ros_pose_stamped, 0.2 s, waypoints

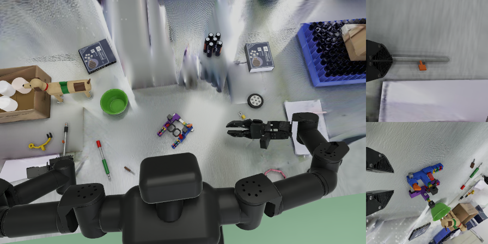R 339 -273 138, 18 87 -46, 73 20 65, 30. L 152 591 33, -13 47 -87, 96 26 0, 0. Camera 43 -41 1224, 30 -1 -96, -4 -100 -1
right_pose: {position: {x: 0.3392, y: -0.2732, z: 0.1375}, orientation: {x: -0.389, y: -0.761, z: -0.501, w: 0.140}}
right_gripper: {position: 0.0302}
left_pose: {position: {x: 0.1523, y: 0.5912, z: 0.0331}, orientation: {x: -0.586, y: -0.769, z: -0.155, w: 0.200}}
left_gripper: {position: 0.0000}

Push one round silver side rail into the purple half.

right_pose: {position: {x: 0.3393, y: -0.2731, z: 0.1374}, orientation: {x: -0.389, y: -0.760, z: -0.501, w: 0.139}}
right_gripper: {position: 0.0308}
left_pose: {position: {x: 0.1404, y: 0.5887, z: 0.0311}, orientation: {x: -0.588, y: -0.768, z: -0.153, w: 0.202}}
